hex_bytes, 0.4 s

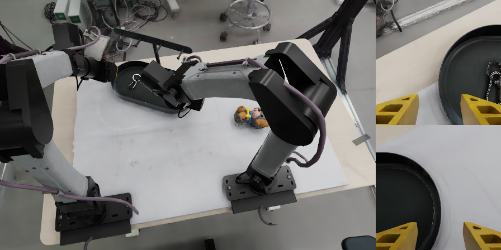R 13 625 424, 21 78 59, 95 -1 -32, 38. L -265 623 519, 20 78 59, 95 0 -32, 36. Camera 696, 0 89 45, 100 0 0

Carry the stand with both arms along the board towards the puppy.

7E67F89097A98078369987F780C9147FB7F27FB9F3
